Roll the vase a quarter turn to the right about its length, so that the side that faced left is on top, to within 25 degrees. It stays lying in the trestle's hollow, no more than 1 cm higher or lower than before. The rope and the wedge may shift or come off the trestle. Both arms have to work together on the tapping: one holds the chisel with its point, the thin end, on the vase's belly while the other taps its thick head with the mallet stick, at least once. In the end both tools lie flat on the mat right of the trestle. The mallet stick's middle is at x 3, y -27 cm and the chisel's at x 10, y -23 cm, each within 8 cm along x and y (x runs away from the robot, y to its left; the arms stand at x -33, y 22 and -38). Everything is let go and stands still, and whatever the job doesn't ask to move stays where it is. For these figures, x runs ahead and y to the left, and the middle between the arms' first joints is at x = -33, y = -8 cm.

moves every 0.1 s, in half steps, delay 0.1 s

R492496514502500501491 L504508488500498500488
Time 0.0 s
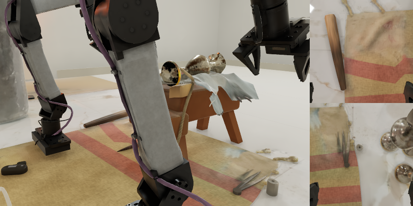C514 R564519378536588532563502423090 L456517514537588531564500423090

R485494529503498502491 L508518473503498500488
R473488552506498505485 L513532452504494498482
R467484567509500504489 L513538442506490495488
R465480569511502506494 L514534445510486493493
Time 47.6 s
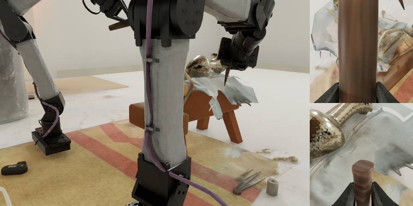C514 R557521441499551586596524487015 L481487471576565503497508400033

R560446500508506486490
R560450503506506485490
R560444507510504483490
R564454508508506483490
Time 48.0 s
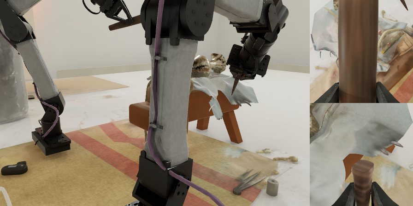C514 R563529436499563578591532476015 L481487471576565503497508400033

R567462511506506485490
R565456517510504480490
R565464517506504482490
R567472518505506484490
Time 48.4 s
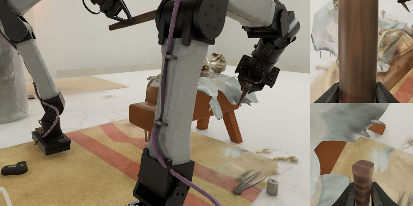C514 R568539432497573569586537465015 L481487471576565503497508400033

R565462524507504480490
R566476522505504484490
R566484525502506487490
R565474529508504483490
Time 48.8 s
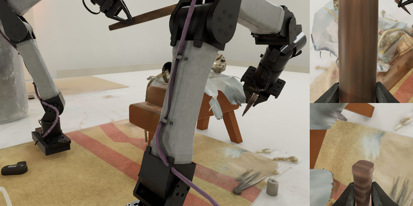C514 R571547429493581558581539455015 L481487471576565503497508400033

R563486530504506485490
R561492531502508487490
R561480539508508483490
R560494540505510486490
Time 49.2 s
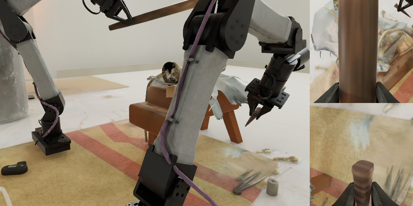C514 R573557427488588546575538446015 L481487471576565503497508400033

R556504542501510488490
R558492549505508486490
R554504551504508488490
R550512553500510490490
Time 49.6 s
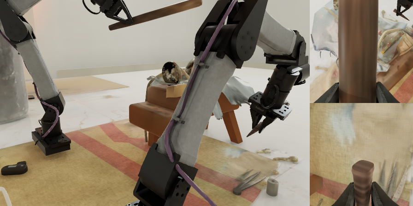C514 R575567425484593534568535436015 L481487471576565503497508400033

R548504556504508488490
R544516561503508490490
R541522561502510491490
R545512564507508488490
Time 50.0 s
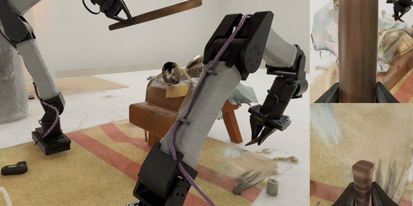C514 R576576425478595521562531428015 L481487471576565503497508400033

R539516567508506486490
R535512567512504484490
R539506572517502480490
R537504573523500480490
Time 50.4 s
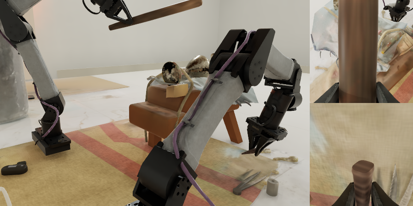C514 R574585426473596511557526422015 L481487471576565503497508400033

R541498576527500478490
R544492578531500476490
R544492578532498474490
R543494575531498476490
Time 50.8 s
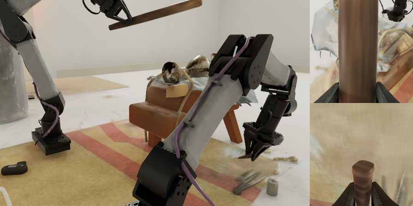C514 R573589427472596509556524420015 L481487471576565503497508400033

R545490574531496476490
R546488575531496476490
R545488574531496476490
R542492574531496476490
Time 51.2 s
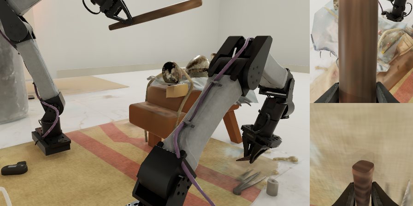C514 R572591428472596509556524420015 L481487471576565503497508400033

R543488573530496477490
R544484571530496477490
R547478571531496476490
R550472570532496477490
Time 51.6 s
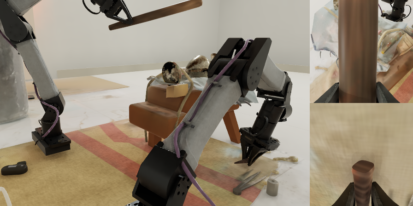C514 R571594428472596508555523420015 L481487471576565503497508400033

R550472570534496475490
R550470570532496477490
R547470568531496479490
R540472560527496480490
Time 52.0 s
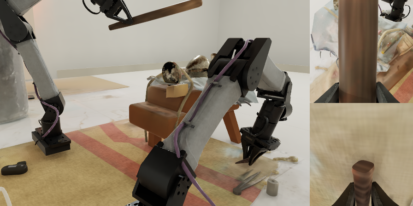C514 R573593430475596511556524421015 L481487471576565503497508400033

R531480546522498484490
R521488528516498489490
R516490519512498491490
R512490511506498495490
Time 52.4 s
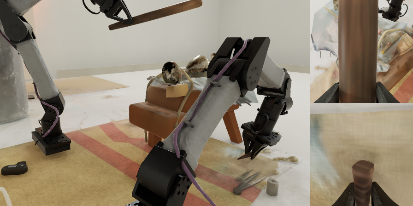C514 R576592436480596519558528424015 L481487471576565503497508400033

R506490505
R503490500
R503492500
R503492500
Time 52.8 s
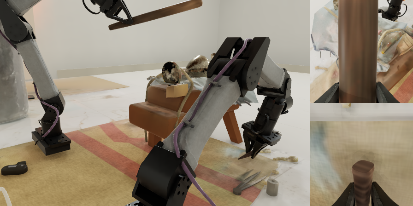C514 R577592437481596521559528425015 L481487471576565503497508400033

R503492500
R503492500
R501492498
R501494498
R500496497
R500498497
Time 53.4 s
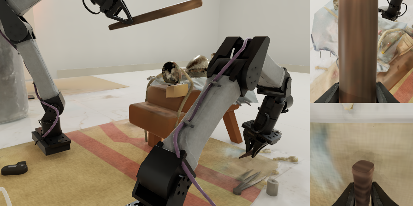C514 R577591437481596522559528425015 L481487471576565503497508400033

hold
hold
R500506500
R500514500
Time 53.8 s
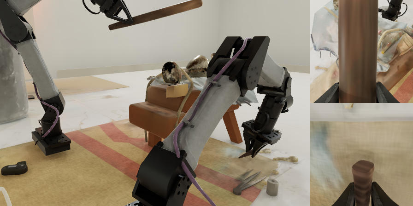C514 R577591437481596521559528425015 L481487471576565503497508400033

R501518498
R501522498
R501522498500500500514
R498522499500500500513
R497522498499500502511
R495520496
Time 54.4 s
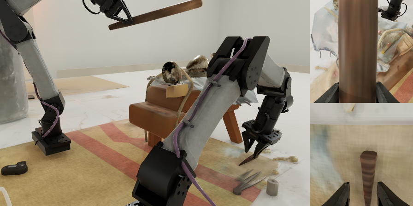C514 R578591437482596522560529425027 L481487471576565503497508400033

R495518496
R495518496
R496510495
R501498496
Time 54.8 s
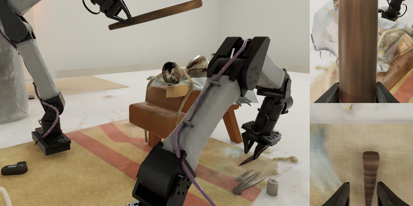C514 R577592437482596522560528425027 L481487471576565503497508400033

R504472491498500499500
R505450486
R503420470500500493507
R507396455501502486507
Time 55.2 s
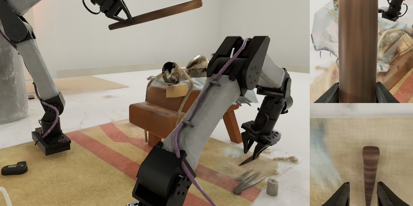C514 R577589436481596521560528425030 L481487471576565503497508400033

R503382430500504480509
R500386414498504476505
R494398402498504473507
R494408402499504472505
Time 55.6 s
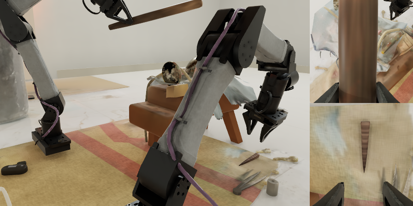C514 R576571427491596525561525425039 L481487471576565503497508400033

R494410402501504468508
R497410408503504467506
R496410406504504465505
R496410406504504465500
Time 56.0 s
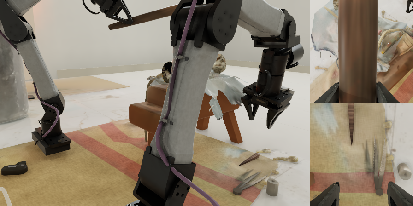C514 R571552409507596529563518424048 L481487471576565503497508400033

R492414404504504465500
R491414406503506467500
R486416402503506470500
R484418402502504471500
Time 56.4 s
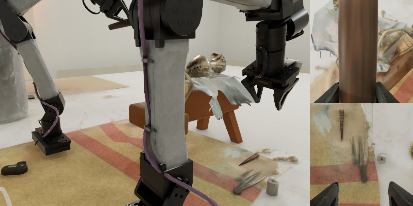C514 R569537396523591534563512424049 L481487471576565503497508400033

R480426404500504473500
R476432409499504474500
R480454430499502482500
R487472448498500489500
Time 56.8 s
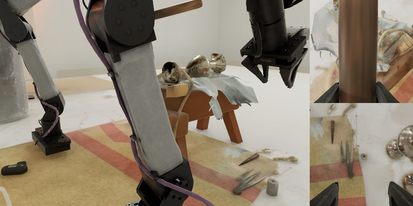C514 R565520379543583536561503421049 L481487471576565503497508400033

R495496476
R502508494
R505510504
R506510502
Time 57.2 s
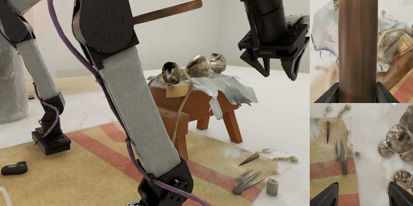C514 R563519376544582536562501421049 L481487471576565503497508400033

R508510503
R509508502
R509508502
R509508502
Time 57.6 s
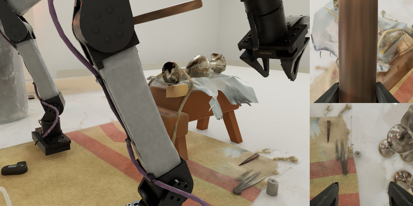C514 R563519376544582536562501422049 L481487471576565503497508400033

R506504502
hold
hold
hold
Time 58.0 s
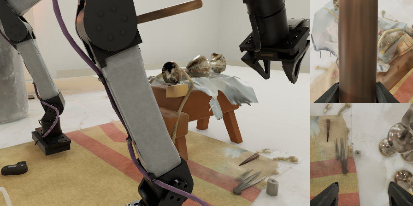C514 R564520376543583536562502422049 L481487471576565503497508400033

L508510489497500500490
L517518478
L529536462492498501490
L535552454489494502490
L537552458487490500490
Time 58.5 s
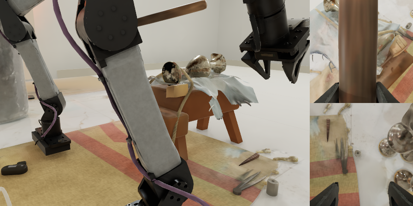C514 R564520376542583536562502422049 L484490466576565498493506400033

L539544459488486496490
L544536458489484492490
L545534454487484490490
L533522473492484491490
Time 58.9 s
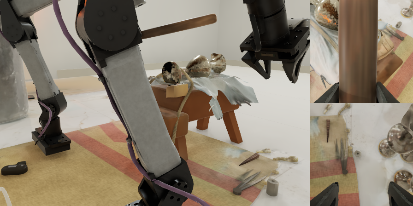C514 R564520377543583536562502422049 L490499455574566493492498400033

L535518474493482490490
L539522465494482488490
L546534452493482490490
L537530468495484494490
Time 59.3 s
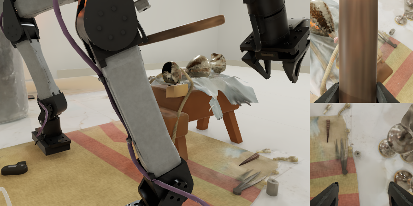C514 R564520377543583536562502422049 L495503446577563491494493400033

L541528469496480492490
L543526463496480489490
L546532449497478488490
L537528465499482492490
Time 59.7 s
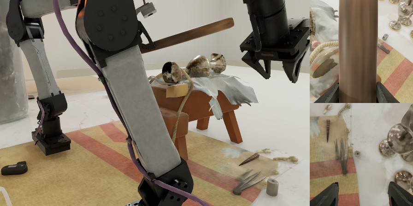C514 R564520377543583536562502422049 L500507437579560490496489401033

L536528469499478492490
L537526465500476490490
L541532456500474490490
L533532467500478493490
